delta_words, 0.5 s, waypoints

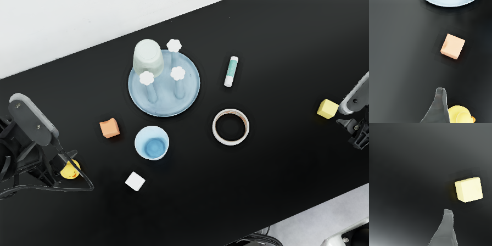R 339 601 182, -11 92 37, 64 -22 73, 61. L -233 567 111, 30 87 39, 68 9 -72, 63. Camera 765, 0 97 25, 100 0 0

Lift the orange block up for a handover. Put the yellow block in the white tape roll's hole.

R right 16 down 48 away 31 tipnear 10 ccw 7 close 7 L right 20 down 77 away 52 tipnear 1 cw 17 tipright 6 close 9
